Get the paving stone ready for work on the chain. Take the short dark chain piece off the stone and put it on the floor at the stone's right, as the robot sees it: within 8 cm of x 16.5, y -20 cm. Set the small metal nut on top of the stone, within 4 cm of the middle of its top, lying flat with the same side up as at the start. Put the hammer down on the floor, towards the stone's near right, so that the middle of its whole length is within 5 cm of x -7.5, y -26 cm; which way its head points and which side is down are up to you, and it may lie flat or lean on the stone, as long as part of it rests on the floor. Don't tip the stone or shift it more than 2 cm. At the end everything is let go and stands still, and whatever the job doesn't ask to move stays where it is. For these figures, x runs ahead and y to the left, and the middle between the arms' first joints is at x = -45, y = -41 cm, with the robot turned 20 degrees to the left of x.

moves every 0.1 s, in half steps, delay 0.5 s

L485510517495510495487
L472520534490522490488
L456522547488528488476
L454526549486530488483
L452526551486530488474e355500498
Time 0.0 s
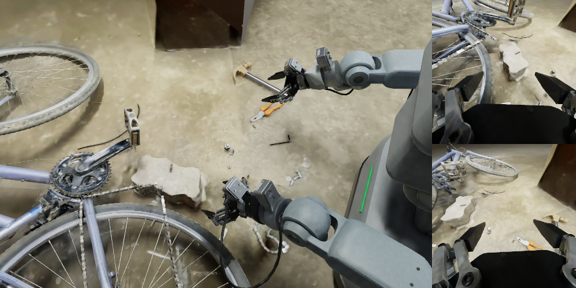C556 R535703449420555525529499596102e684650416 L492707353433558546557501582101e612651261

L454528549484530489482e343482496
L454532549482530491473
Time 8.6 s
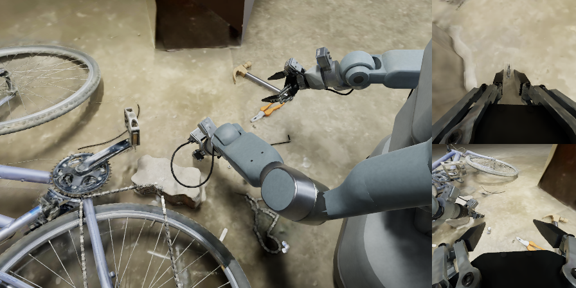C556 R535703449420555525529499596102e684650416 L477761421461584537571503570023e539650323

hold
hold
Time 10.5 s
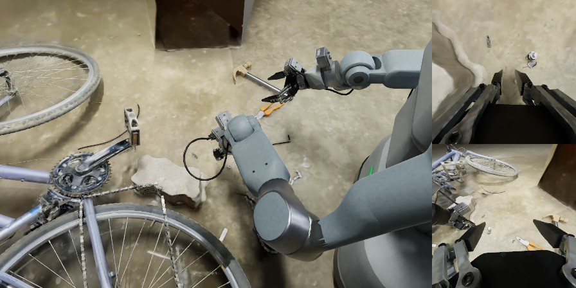C556 R535703449420555525529499596102e684650416 L501752410480593530584500553025e531646306

L513516496498502498500e473472517
L503514491
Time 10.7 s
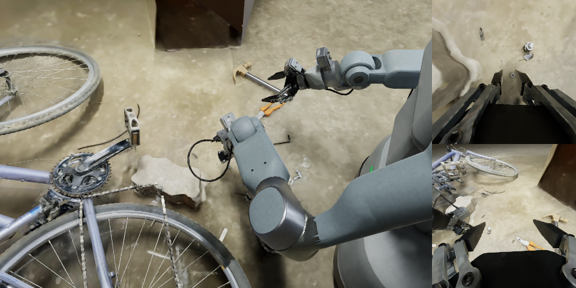C556 R535703449420555525529499596102e684650416 L505753409483594529586500551025e529644306

L504512497
L512514498e486484513
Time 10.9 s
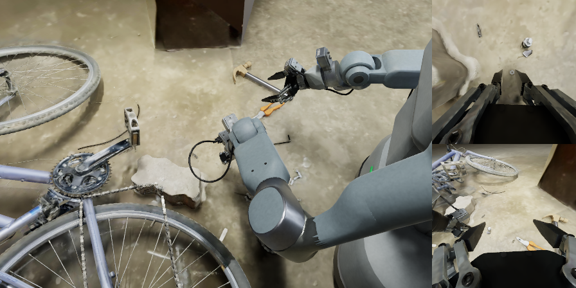C556 R535703449420555525529499596102e684650416 L506753408483594529587500549025e528643305

L511512496e481478516
L499504494
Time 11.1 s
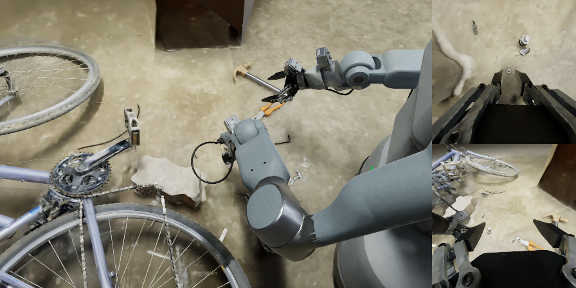C556 R535703449420555525529499596102e684650416 L508755408485595529587499549025e527642306

L496500499
hold
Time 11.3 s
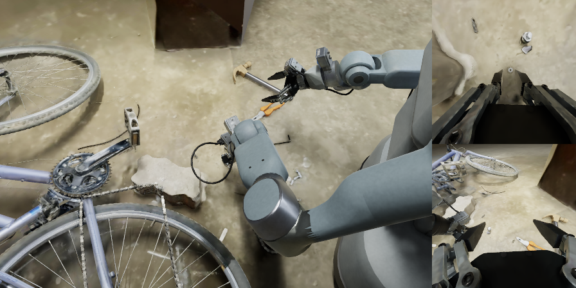C556 R535703449420555525529499596102e684650416 L508756407484595528587500549025e525640308

hold
hold
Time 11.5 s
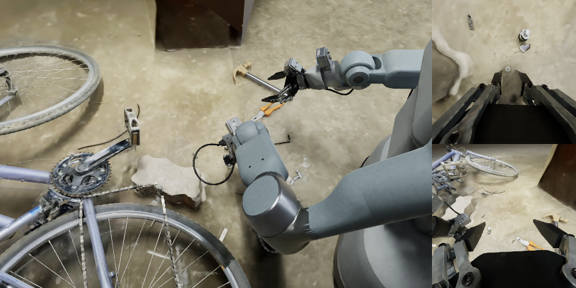C556 R535703449420555525529499596102e684650416 L510757407485595528587499549025e525639308

L498506502
L497512505
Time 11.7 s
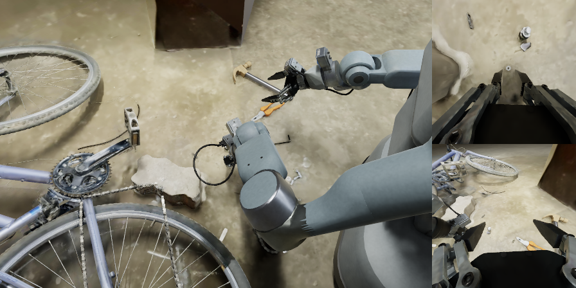C556 R535703449420555525529499596102e684650416 L509758407484595528587500548025e523638310

L499512504
L498514502500498500500e491488520
L500516502e490486524
L496514501
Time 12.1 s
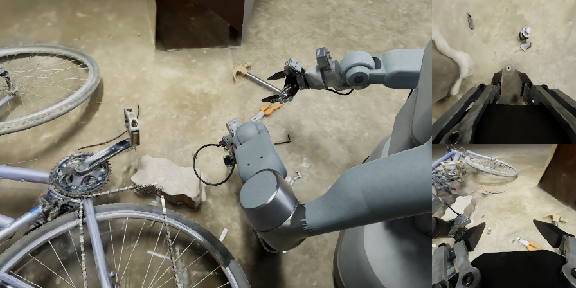C556 R535703449420555525529499596102e684650416 L509758407484595528587500548025e523638310

L496512499
L500510500
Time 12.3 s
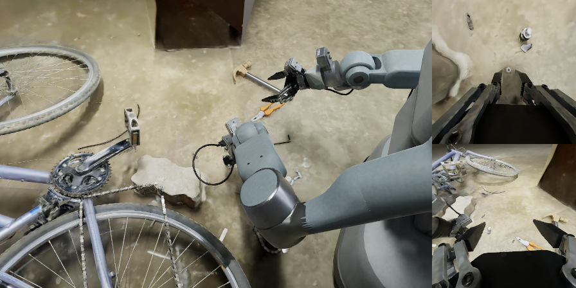C556 R535703449420555525529499596102e684650416 L509759408484595528587500549025e523638311

L502508500
L504508499e494490513
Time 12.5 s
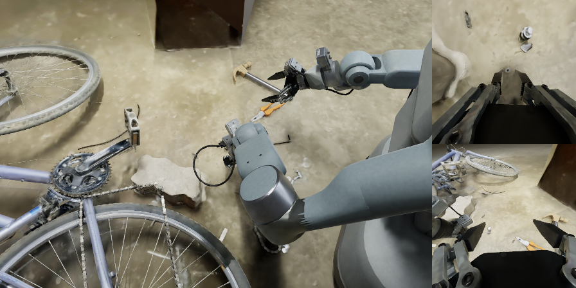C556 R535703449420555525529499596102e684650416 L509760408484595528587500550025e523637313

L504506499e492488514
L498504498
